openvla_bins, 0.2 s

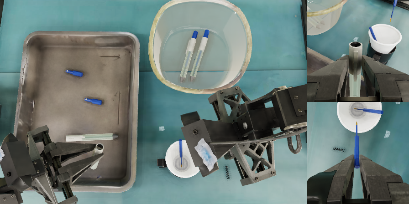R 122 80 606, -22 33 92, -32 -91 26, 5. L -109 96 631, 85 -30 43, 46 83 -33, 14. Camera 812, 0 -26 -97

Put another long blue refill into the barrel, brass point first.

128 128 129 128 128 128 0 128 128 128 128 128 128 0
